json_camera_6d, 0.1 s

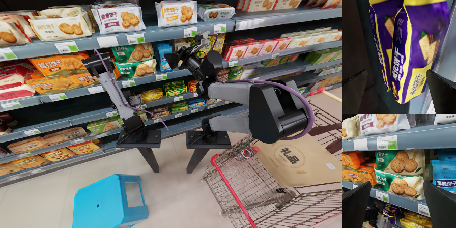R 6 -278 510, -67 -74 8, 62 -49 61, 77. L -367 -107 870, -4 -28 96, 19 94 28, 86. Camera 441, -1 -61 -79
{"right": {"position": [0.006, -0.278, 0.510], "rotation": [0.408, -0.456, -0.791, 0.625, -0.492, 0.606], "gripper": 0.077}, "left": {"position": [-0.367, -0.107, 0.870], "rotation": [0.980, -0.197, -0.016, 0.194, 0.940, 0.282], "gripper": 0.086}}

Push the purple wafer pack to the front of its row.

{"right": {"position": [0.006, -0.278, 0.510], "rotation": [0.408, -0.455, -0.791, 0.625, -0.493, 0.606], "gripper": 0.077}, "left": {"position": [-0.365, -0.107, 0.878], "rotation": [0.977, -0.212, -0.017, 0.209, 0.941, 0.266], "gripper": 0.087}}
